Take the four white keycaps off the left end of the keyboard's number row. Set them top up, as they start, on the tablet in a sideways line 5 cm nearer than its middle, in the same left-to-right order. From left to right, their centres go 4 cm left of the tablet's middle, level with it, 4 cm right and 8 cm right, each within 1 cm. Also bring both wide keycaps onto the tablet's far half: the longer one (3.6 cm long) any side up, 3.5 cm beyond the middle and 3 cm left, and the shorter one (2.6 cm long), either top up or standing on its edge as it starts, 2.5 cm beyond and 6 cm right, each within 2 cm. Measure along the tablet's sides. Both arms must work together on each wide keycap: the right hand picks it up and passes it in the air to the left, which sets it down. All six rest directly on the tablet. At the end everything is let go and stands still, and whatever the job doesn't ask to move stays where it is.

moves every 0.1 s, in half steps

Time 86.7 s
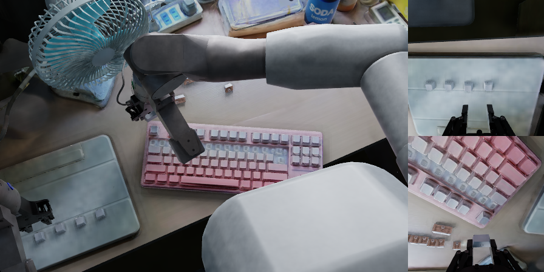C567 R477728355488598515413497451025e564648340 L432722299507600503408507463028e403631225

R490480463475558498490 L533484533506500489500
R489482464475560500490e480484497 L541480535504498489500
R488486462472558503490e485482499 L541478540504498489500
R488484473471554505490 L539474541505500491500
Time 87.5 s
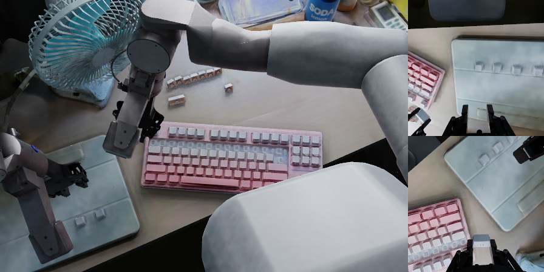C567 R472722340476595478407485534025e567651339 L450714313521597509410523463028e404629236

R494498475462546519490 L539476539503500491500e503510528
R495502473461546522490 L536478536503500491500e504512527
R491504470459544526490 L537482534503500491500
R492504468457544527490 L534486531503500492500
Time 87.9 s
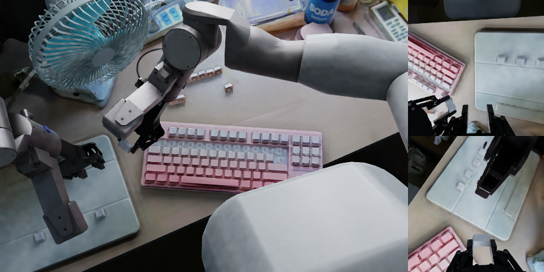C567 R469720334450579465427484567025e580660338 L457709320527595511412530463028e405630242

R492506468457544527490 L532488530504500493500
R494508468459542528490 L530496525502498494500
R495510466459540528490 L526504522501498496500
R497510472464534524490 L521514513
